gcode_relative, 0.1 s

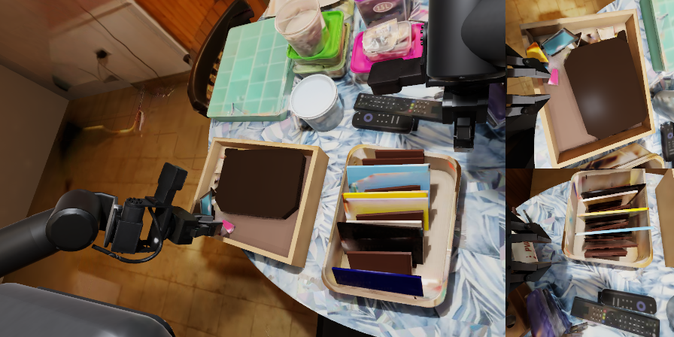R 424 -180 145, -23 2 -97, 97 -8 -24, 32. L 243 321 133, 21 -14 -97, -36 -93 6, 28. Camera 156 -173 743, 29 53 -79, 16 -85 -51

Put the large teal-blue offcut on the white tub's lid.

T1 G91 G1 X-0.8 Y-2.4 Z2.1 A0.0 B0.0 C0.0 S32.8
T2 G91 G1 X0.9 Y8.8 Z-0.5 A0.1 B-0.1 C-0.7 S29.2
